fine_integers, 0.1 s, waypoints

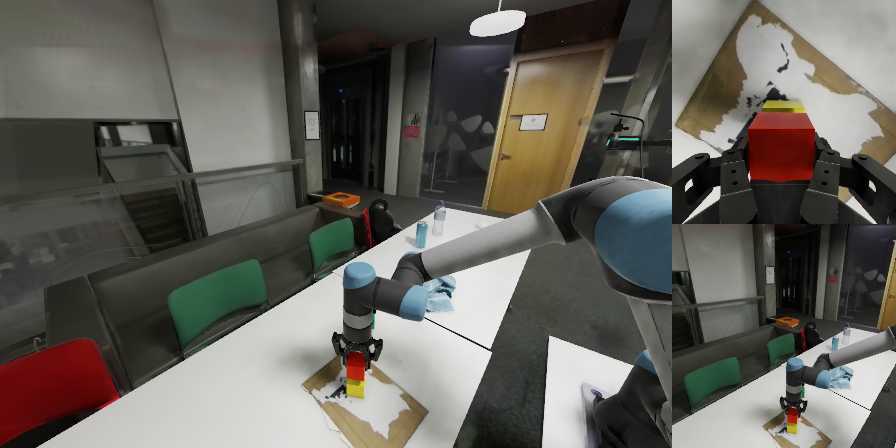R 582 289 110, 0 0 -100, -88 -48 -1, 46. Camera 289 706 720, 61 -71 -36, -76 -65 -2
58151,28882,10952,-27022,15952,-57,4645

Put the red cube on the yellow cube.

58101,28961,9319,-26971,16062,-72,677
